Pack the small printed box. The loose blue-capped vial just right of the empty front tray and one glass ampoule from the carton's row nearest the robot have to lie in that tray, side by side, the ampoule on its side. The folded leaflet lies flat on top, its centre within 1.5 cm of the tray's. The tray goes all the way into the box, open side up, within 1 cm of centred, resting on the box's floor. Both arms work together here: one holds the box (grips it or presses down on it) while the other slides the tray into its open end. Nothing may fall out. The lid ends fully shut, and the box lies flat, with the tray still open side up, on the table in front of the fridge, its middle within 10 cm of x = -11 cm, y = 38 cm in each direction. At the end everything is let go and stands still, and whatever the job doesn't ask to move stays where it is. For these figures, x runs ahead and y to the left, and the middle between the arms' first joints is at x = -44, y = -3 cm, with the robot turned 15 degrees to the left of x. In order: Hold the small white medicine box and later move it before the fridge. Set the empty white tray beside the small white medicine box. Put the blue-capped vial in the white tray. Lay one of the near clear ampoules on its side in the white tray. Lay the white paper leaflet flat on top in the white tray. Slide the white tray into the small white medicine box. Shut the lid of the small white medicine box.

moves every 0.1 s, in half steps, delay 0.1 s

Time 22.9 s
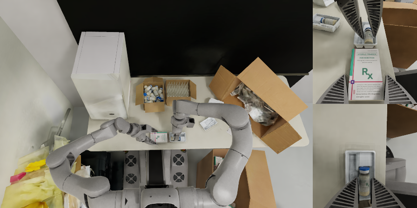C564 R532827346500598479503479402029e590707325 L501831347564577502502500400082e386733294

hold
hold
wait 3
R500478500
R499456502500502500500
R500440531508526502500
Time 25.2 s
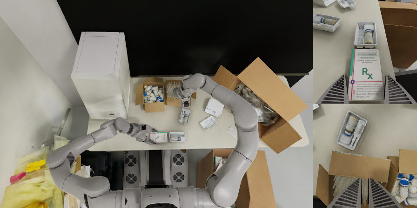C564 R536797409496595531401501485013e592700324 L501831347564577502502500400082e386733294

R490508551498520504500
R490506533497512501500
R488502514
R487500503
R490498497
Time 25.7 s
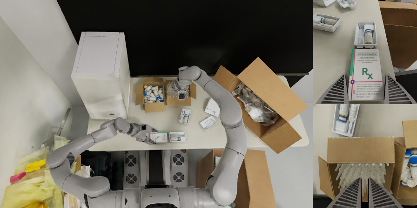C564 R536798419501595531400501499013e581705329 L501831347564577502502500400082e386733294

R490496497
R490496497
R494498499
R496498500
hold
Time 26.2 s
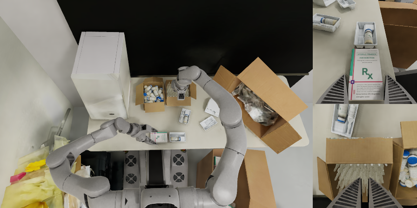C564 R535798419500595531400500499013e581706329 L501831347564577502502500400082e386733294

hold
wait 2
R499514497506500501500
R501528494511500501500
R505538494515502501500
R509544491516502499500
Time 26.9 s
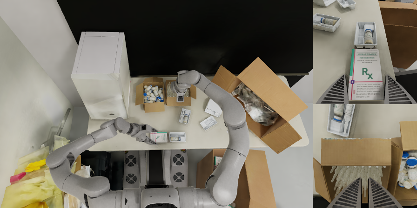C564 R533801419499593536400500499013e585706328 L501831347564577502502500400081e386733294

R507540490512500499500
R508532493
R508526497
R507522499
R506516496
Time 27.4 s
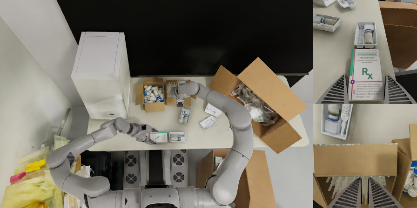C564 R534808417499591542400499499013e591709325 L501831347564577502502500400081e386733294

R506510496
R506508496501500498495
R507506499501500498495
R509506500501502498494
R509504500501502498495
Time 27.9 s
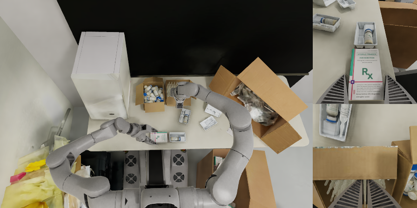C564 R533809417499591542400499499005e591710325 L501831347564577502502500400081e386733294

R507504499
R507504499
R507504499
R507504499501500498504
R505504498
R505504498
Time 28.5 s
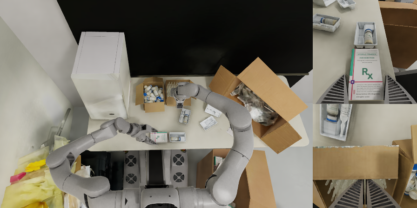C564 R534809417499591543400500499004e592710325 L501831347564577502502500400081e386733294

R505504498
R505504498
R505504498
R505504498
R505504498
R505504498
R505504498
R503490499
R500476500
R497450501
R495432502
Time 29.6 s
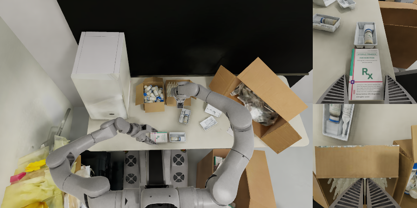C564 R535807417500591542400501499004e592708325 L501831347564577502502500400081e386733294

R494408504
R496396504
R497394505
R499398506e499470497
R499406502e500472496
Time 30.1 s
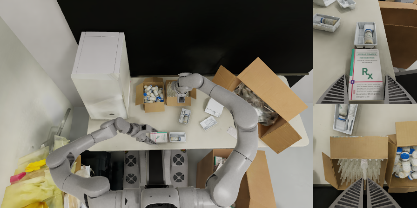C564 R534786416500591542400501499004e592699324 L501831347564577502502500400081e386733294

R500420491
R502450452498504504500
R501478413496506507500
R514506404483524521500
R525522410470540529500
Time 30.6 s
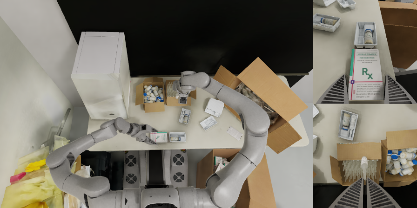C564 R534775404498592538400496504004e599695319 L501831347564577502502500400081e386733294

R531532424466546532500e548506462
R529538429465546534500e547510459
R526532439467546535500
R526536439467546535500
R527550437464548536500
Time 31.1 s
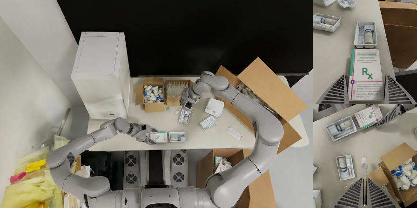C564 R540784383477597511416474549004e612701308 L501831347564577502502500400081e386733294

R525554437462548535500
R525558437462548535500
R525560441464548536500
R525566441462548535500
R524570443462548535500e525544441
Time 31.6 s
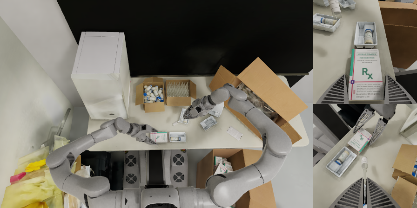C564 R544796368451587496448474582004e621711296 L501831347564577502502500400081e386733294

R523574445463546533500
R520570452465544534500
R518566455468540529500
R519564458472534524500
R513544470480524517500
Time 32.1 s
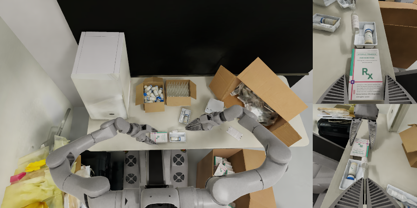C564 R548812356427568496488493599003e625721284 L501831347564577502502500400081e386733294

R511534479486516511500
R504514491493508505500
R503506495
hold
hold
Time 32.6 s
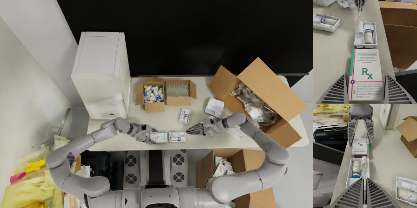C564 R550818353422562498498500600003e626725281 L501831347564577502502500400081e386733294

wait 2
R498512499501502503500
R496524498
R496534494500504504500
R496534496499504506500
R493528492
R489518495
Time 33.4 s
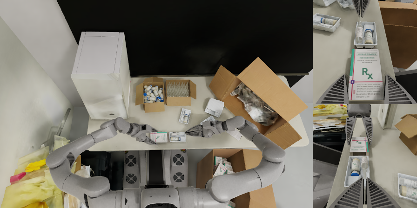C564 R549823353420559501501500600003e625727282 L501831347564577502502500400081e386733294

R492508498
R495504497
hold
hold
hold
R498500499500500500515
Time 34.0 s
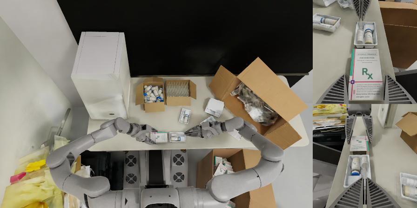C564 R548825352419559501501500600003e625728282 L501831347564577502502500400081e386733294

R498500499500500500515
R500500500500500500510
hold
R513484500501500498500
R524468501500502496500
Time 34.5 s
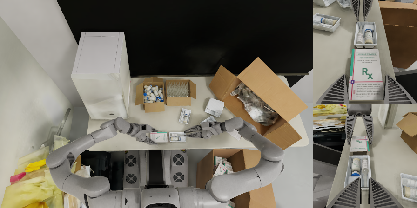C564 R548824352419559500501500600016e625727282 L501831347564577502502500400081e386733294

R557470506497506483511
R589480511496508469511e513466460
R608484516495514462516e511472456
R611480529496518462511
R614486526496520464514
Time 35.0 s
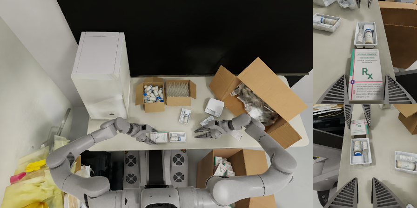C564 R567823350435576500507506600032e627721273 L501831347564577502502500400081e386733294

R619480535497522465510
R622474548501524467514
R627480546501528467510
R631494534499532470512
R631500532500534473508
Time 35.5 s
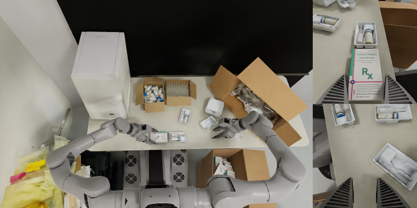C564 R598825352462592505530507595053e628715269 L501831347564577502502500400081e386733294

R624506524498532477510
R614514513496532480507
R594514509498528486507
R578514505499524488500e498512504
R553508506499516493500e498514504
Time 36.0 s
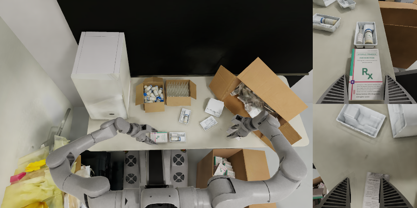C564 R626827357481598511554501584065e628714269 L501831347564577502502500400081e386733294

R536512496497512496500
R518510491496506498500
R507502499
R502496505
R499496506
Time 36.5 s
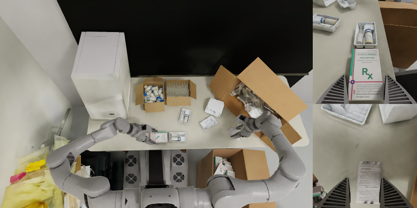C564 R632829356485598510559501581066e628715270 L501831347564577502502500400081e386733294

R499494506
R499494506
R500496504
R498498504
hold
hold
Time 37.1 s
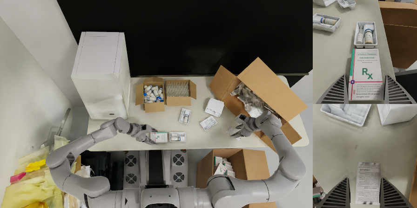C564 R632829357484598511559500581066e628715270 L501831347564577502502500400081e386733294

hold
R501504503
R502506505500502500500
R504508504500504500500
R504510504
R505510503500504500500
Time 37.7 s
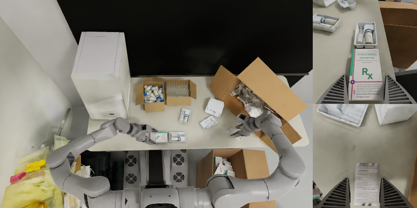C564 R633830358485598512561500579066e628715271 L501831347564577502502500400081e386733294

R504510502
R502510501
R502512501
R500508500
R500504500
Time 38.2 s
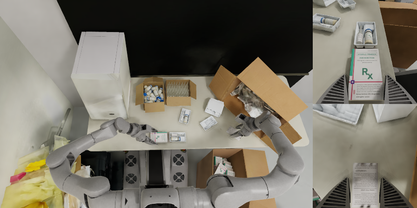C564 R633832359485598512562500578066e628714273 L501831347564577502502500400081e386733294

R499502502
R499502502
R499504502
hold
R500504500
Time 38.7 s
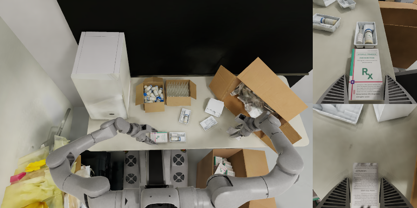C564 R633833359485598512562500578066e628714273 L501831347564577502502500400081e386733294

hold
R500504500
hold
R500500500
hold
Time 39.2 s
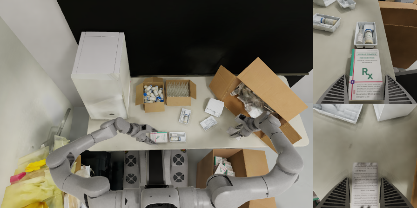C564 R633833359485598512562500578067e628714274 L501831347564577502502500400081e386733294

R501498498
hold
R500502496
R499504493498500499495
R497506492498500499495
R498504495498500499494
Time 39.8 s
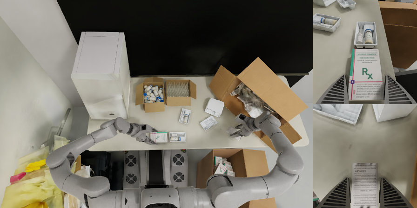C564 R633833359485598512562500578064e628714273 L501831347564577502502500400081e386733294

R501502498498500499494
R501502498498500499494
R503502499500500500494
R501502498500500500494
R501498498500500500494
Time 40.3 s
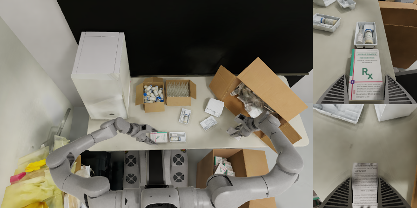C564 R633833358485598511562500579054e628714274 L501831347564577502502500400081e386733294

R501498498500500500494
R501498498500500500495
R499500497500500500495
R500502496500500500507
hold
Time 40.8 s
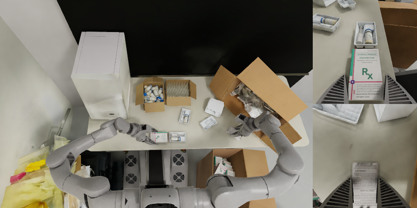C564 R633833359485598512562500579052e628714273 L501831347564577502502500400081e386733294

hold
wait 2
R492488498500490500500
R483476498500478500500
R469460504502464501500
R462452504502456501500
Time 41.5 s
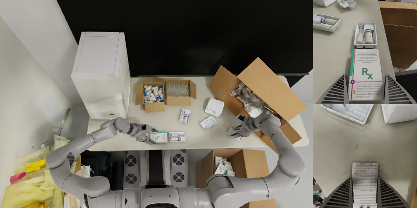C564 R631830357485598509553501585052e628714272 L501831347564577502502500400081e386733294

R437454504501460503500
R416464503503466504500
R397480495504474502500e498514486
R386488496503482504500e499516488
R382492495501488503500
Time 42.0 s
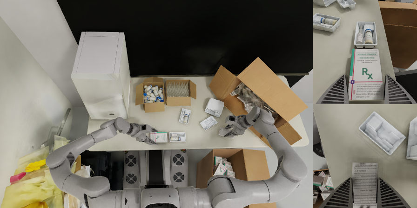C564 R613823355482598504526500597052e628713271 L501831347564577502502500400081e386733294

R388500486499488502500
R386500486501486503500
R387498488502486501500
R386498487500486500500
R387502484498486499500
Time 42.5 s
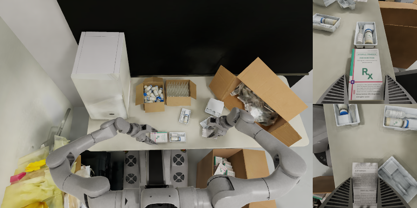C564 R584822353479598504516500599052e628710275 L501831347564577502502500400081e386733294

R389506480497486501500e486476560
R390506478497486501500e482482563
R393508478497486501500
R393508478498486499500
R407506480498488499500
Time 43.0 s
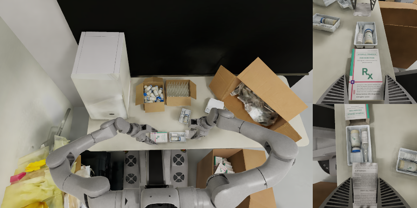C564 R556821351478598501505500600052e623705290 L501831347564577502502500400081e386733294

R422506481498488499500
R445506488500492500500
R460504491e486508524
R480502495
R492504494
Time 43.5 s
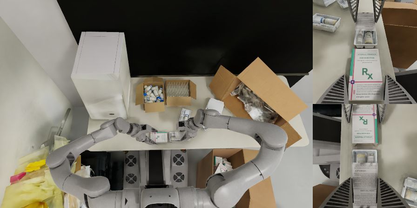C564 R542822348478598500498500600052e618703301 L501831347564577502502500400081e386733294

R496500498
R496500500
R495498502
R496498503
hold
hold
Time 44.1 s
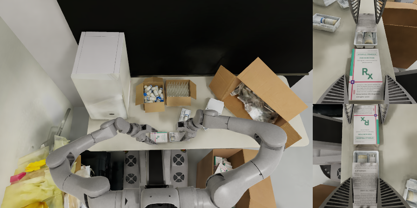C564 R541822348478598499498500600052e617704302 L501831347564577502502500400081e386733294

hold
R483506503
R470512503
R478520500
R487524498
R496516498
R499506497
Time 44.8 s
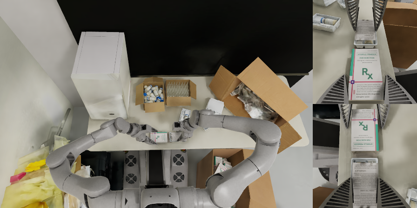C564 R536825348478598500498500600052e614705305 L501831347564577502502500400081e386733294

hold
hold
R500500500500498500514
R500500500500498500513
R502500501500500500508
hold
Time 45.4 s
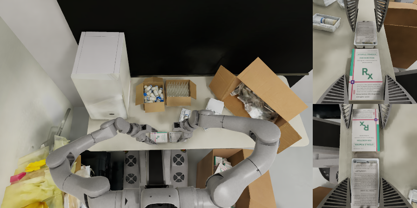C564 R536825348478598499498500600063e615705305 L501831347564577502502500400081e386733294

R508484502500500504500
R513468502500500509500
R532474503500500527477
R549488505499500542477
R556492508498502548472
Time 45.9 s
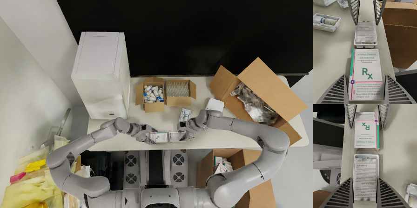C564 R541822348466594498496501600044e621707295 L501831347564577502502500400081e386733294

R555490510501502547485
R555500503499502542478
R553508497498502539488
R531530496496502530492
R515550496499500520500
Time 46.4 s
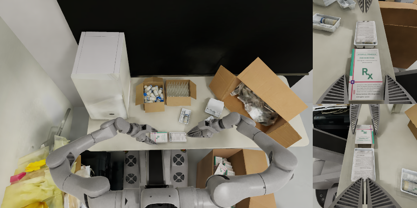C564 R553821350434575498497500600006e627719277 L501831347564577502502500400081e386733294

R499550493498498508500
R491540491
R490518497e495494520
R496504500e498492513
R499496506
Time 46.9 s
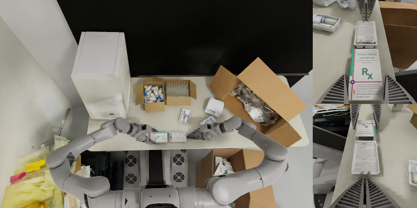C564 R554830348430572497497501600001e626721283 L501831347564577502502500400081e386733294

R497496505
R496496503
R496496503
hold
hold
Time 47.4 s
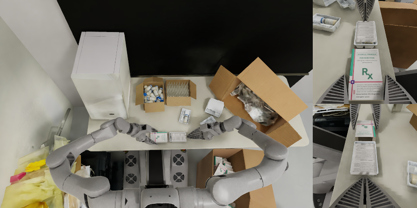C564 R553830349430571497497501600001e625720283 L501831347564577502502500400081e386733294

hold
R496500498
R493500496
R492502494
R493504492
R496504494
R496504496e497486514
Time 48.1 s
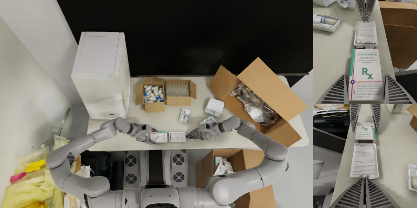C564 R551829349430571498497500600001e626720283 L501831347564577502502500400081e386733294

R496504496e496484516
R489492508
R488496505
R490502497
R493502496
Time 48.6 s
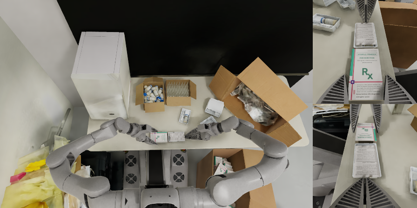C564 R549829348430571498497500600001e625718285 L501831347564577502502500400081e386733294

R493502496
R492502498
R493502496
R493502496
R493502496e496494512
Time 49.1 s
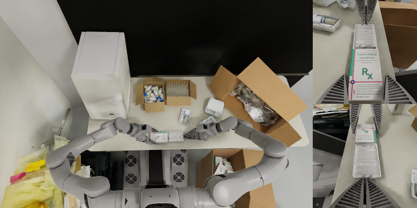C564 R547829348430571498497500600001e625718285 L501831347564577502502500400081e386733294

R492504498e496494512
R487498503
R486498502
R487498503
R487498503
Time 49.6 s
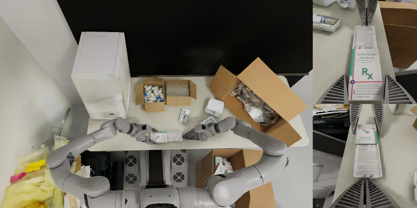C564 R545830348430571497497501600001e625717286 L501831347564577502502500400081e386733294

R487498503
R489498504
R494498504
R496498503
hold
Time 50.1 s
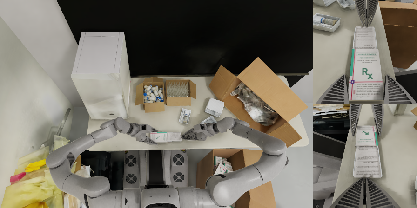C564 R543830348430571497497501600001e624716287 L501831347564577502502500400081e386733294

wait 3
R486500502
R471500504
R460498500
R455502495
R452502494
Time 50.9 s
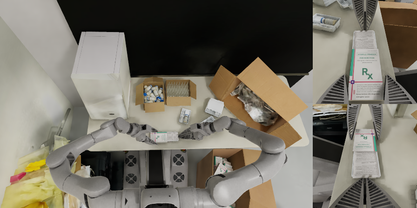C564 R537829349430571498497500600001e624716289 L501831347564577502502500400081e386733294

R452502494
R453502492
R453504492
R455504491
R460504491e492512512
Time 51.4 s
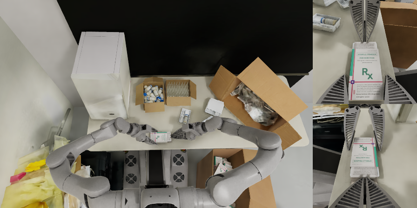C564 R525829349430571498497500600001e622715294 L501831347564577502502500400081e386733294

R470504492e495512506
R483508489
R493506492
R497502496
R500502496
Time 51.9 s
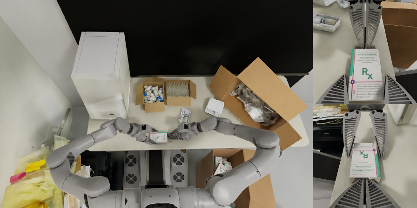C564 R520829348430571498497500600001e621716296 L501831347564577502502500400081e386733294

R500502496
R500502496
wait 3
R509502500
R517502502
R532502503 L500498500
R546504503 L500494500
R543504504 L500480500
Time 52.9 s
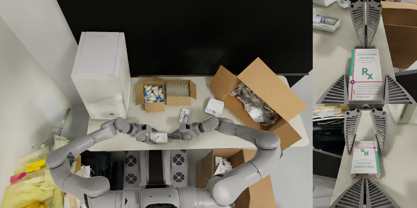C564 R523829348430571497497501600001e621716294 L501830347564577502502500400081e386733294

R533502505 L500468500
R519502503 L500458500
R511502501 L500454500
R496500498 L500466500
R485498499 L500480500
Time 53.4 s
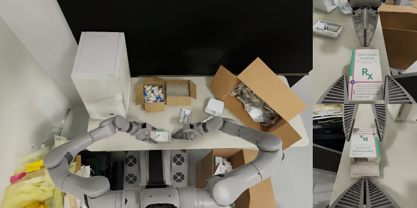C564 R528830348430571497497501600001e622717292 L501823347564577502503500400081e385730294

R487486500 L500490500
R492474503 L500494500
R495466502 L501496498
R500468500 L501496498
R495472502 L503496499
